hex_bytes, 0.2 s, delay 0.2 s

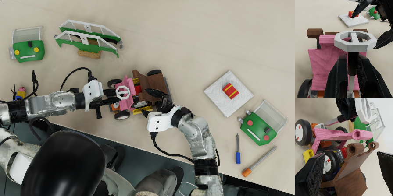R -4 811 245, -77 34 54, 16 -71 69, 67. L -81 804 261, 94 26 22, 23 -1 -97, 12. Camera 928, 0 95 30, 100 0 0

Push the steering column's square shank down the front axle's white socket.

8008008008008008002CA7AE8108057F88017FDFFF
